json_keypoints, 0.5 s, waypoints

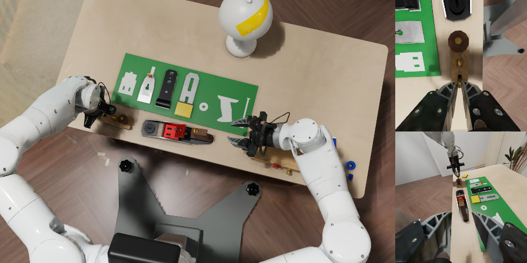R 432 -140 197, 2 82 -57, 98 -14 -16, 49. L 439 322 60, 1 0 -100, -99 11 -1, 4. Camera 163 -93 1413, 20 5 -98, 20 -98 -1
{"right": {"points": [428.8, -238.9, 265.1, 397.7, -135.4, 202.5, 465.4, -145.1, 191.1]}, "left": {"points": [438.1, 321.6, 180.3, 426.8, 323.2, 60.2, 451.0, 320.6, 60.3]}}

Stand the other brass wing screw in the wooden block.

{"right": {"points": [450.9, -252.4, 266.4, 403.9, -150.7, 210.7, 472.9, -151.0, 196.6]}, "left": {"points": [438.1, 322.1, 174.6, 429.2, 323.5, 54.5, 449.1, 321.3, 54.6]}}
